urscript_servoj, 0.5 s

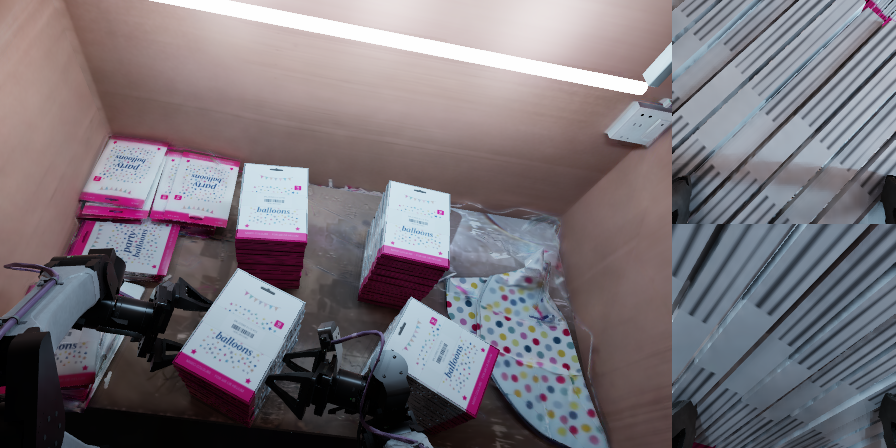R joints 18 73 8 48 -60 36, 197 -16 151, 20 97 -15, 60 -24 -76, 88. L joints 13 95 54 -69 65 -19, 245 130 153, 7 -92 -39, 66 -25 70, 89. Camera 9 -8 893, 55 -8 -83, 8 -98 15
servoj([0.3056, 1.2693, 0.1388, 0.8356, -1.0443, 0.6238]) # right
rq_move(3) # right
servoj([0.2262, 1.6502, 0.9353, -1.1979, 1.1384, -0.3297]) # left
rq_move(1) # left

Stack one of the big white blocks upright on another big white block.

servoj([0.3217, 1.1564, 0.2115, 0.8430, -1.0132, 0.6382]) # right
rq_move(0) # right
servoj([0.1824, 1.6142, 0.9636, -1.3686, 1.2870, -0.3332]) # left
